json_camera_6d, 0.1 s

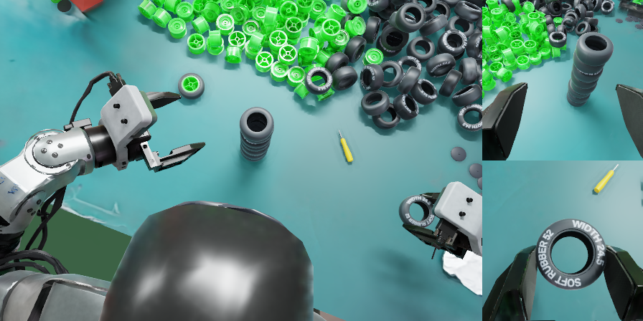R 266 79 604, -53 -16 83, 55 -81 20, 46. L -75 -51 545, 82 -29 49, 44 87 -22, 72. Camera 722, 0 -21 -98
{"right": {"position": [0.266, 0.079, 0.604], "rotation": [-0.644, -0.562, -0.519, 0.549, -0.812, 0.197], "gripper": 0.046}, "left": {"position": [-0.075, -0.051, 0.545], "rotation": [0.361, -0.402, -0.841, 0.444, 0.868, -0.224], "gripper": 0.072}}

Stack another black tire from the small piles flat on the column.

{"right": {"position": [0.242, 0.061, 0.587], "rotation": [-0.661, -0.536, -0.525, 0.515, -0.833, 0.201], "gripper": 0.035}, "left": {"position": [-0.113, -0.049, 0.556], "rotation": [0.379, -0.418, -0.826, 0.483, 0.850, -0.208], "gripper": 0.072}}
